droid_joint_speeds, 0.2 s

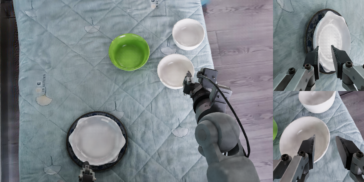R joints -58 86 22 89 34 -35 27, 603 -189 85, 74 -4 -67, -24 -95 -21, 35. L joints 83 -63 1 -118 -85 -25 -48, 372 146 82, 69 -1 -72, 67 -34 66, 18. Camera 153 34 1208, 35 -4 -94, -12 -99 0

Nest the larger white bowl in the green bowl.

[0.11, 0.06, 0.02, -0.15, 0.02, -0.03, 0.07, 0.66, 0.00, 0.00, 0.00, 0.00, 0.00, 0.00, 0.00, 0.81]
